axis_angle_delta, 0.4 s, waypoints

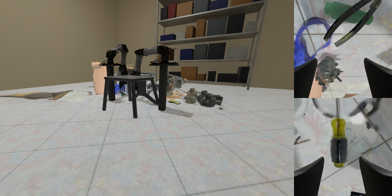R 218 145 71, 52 20 -83, 0 -97 -23, 63. L 234 397 115, -1 1 -100, -77 -63 0, 83. Camera -979 -711 366, 84 49 -24, 50 -86 1

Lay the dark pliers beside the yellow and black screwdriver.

right position: 1.4 -11.7 3.6; rotation: -0.27 0.21 0.94 21.3; gripper: 4.5
left position: -0.5 -2.3 -2.5; rotation: 0.04 0.02 -1.00 32.1; gripper: 8.2
